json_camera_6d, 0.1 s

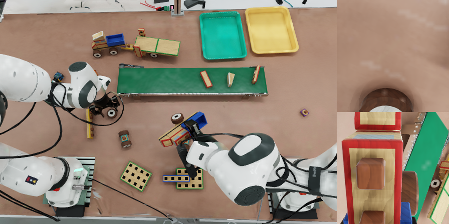R 80 63 759, -31 -36 88, -37 -80 -47, 53. L -310 4 1062, 10 51 86, 91 -39 12, 73. Camera 1024, -4 -31 -95
{"right": {"position": [0.080, 0.063, 0.759], "rotation": [-0.873, 0.473, -0.117, -0.372, -0.802, -0.468], "gripper": 0.053}, "left": {"position": [-0.310, 0.004, 1.062], "rotation": [-0.396, -0.769, 0.502, 0.912, -0.391, 0.119], "gripper": 0.073}}

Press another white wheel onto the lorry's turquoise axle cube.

{"right": {"position": [0.080, 0.063, 0.759], "rotation": [-0.873, 0.474, -0.115, -0.373, -0.801, -0.468], "gripper": 0.012}, "left": {"position": [-0.305, 0.007, 1.073], "rotation": [-0.374, -0.783, 0.496, 0.919, -0.383, 0.089], "gripper": 0.073}}
